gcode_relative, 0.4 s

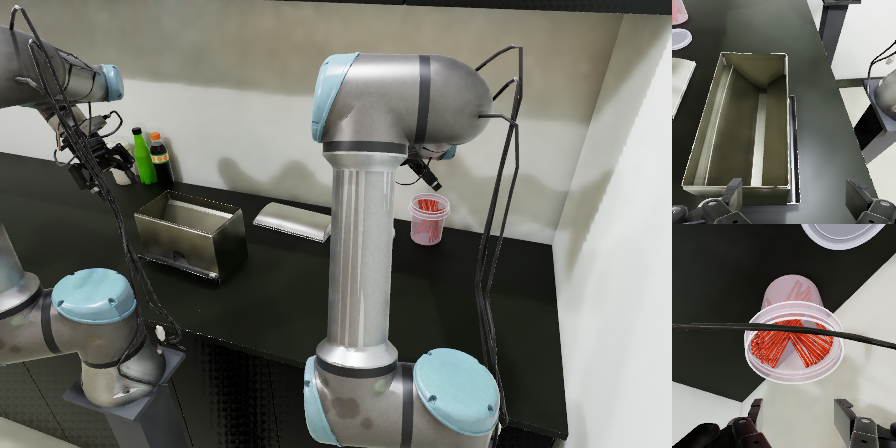R 678 -178 179, 35 -55 -76, 84 55 -1, 63. L 328 524 216, -6 -57 -82, -99 11 0, 87. Camera -422 -276 744, 79 27 -54, 31 -95 -1

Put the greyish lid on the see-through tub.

T1 G91 G1 X0.2 Y-0.4 Z-1.1 A0.1 B-0.2 C0.0 S26.2
